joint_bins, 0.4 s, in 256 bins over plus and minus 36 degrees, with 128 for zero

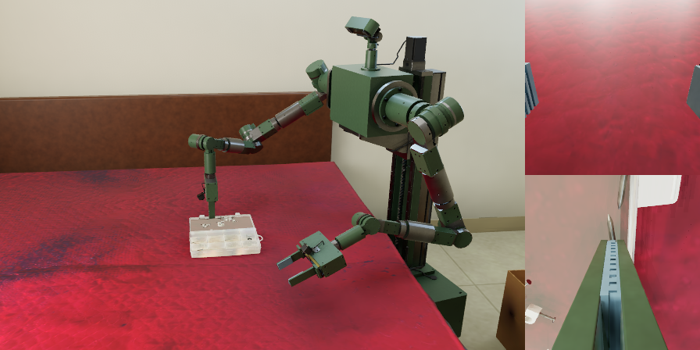R joints 146 -75 -131 -69 47 104 43, 526 -226 19, 2 8 -100, -19 -98 -8, 0. L joints -63 -90 102 -130 20 37 -16, 464 391 91, 93 -1 -38, -1 -100 1, 86. Camera 983 1618 874, -32 -88 -34, -94 34 0

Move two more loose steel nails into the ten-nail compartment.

132 120 129 140 124 126 125 0 128 128 128 128 128 128 128 255
